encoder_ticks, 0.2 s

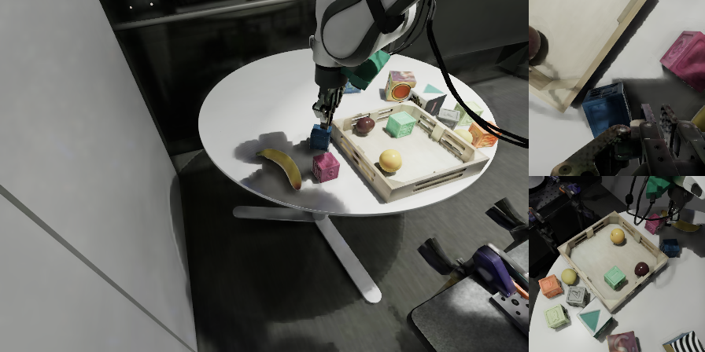R joints 9 33 6 -105 -5 138 -10, 627 162 120, 0 -1 -100, -49 87 -1, 14. Camera 147 533 547, 65 -25 -72, -42 -90 -7
2156,2427,2113,855,1986,3617,1937,14

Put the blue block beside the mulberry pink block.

2124,2517,2127,986,1975,3575,1794,55
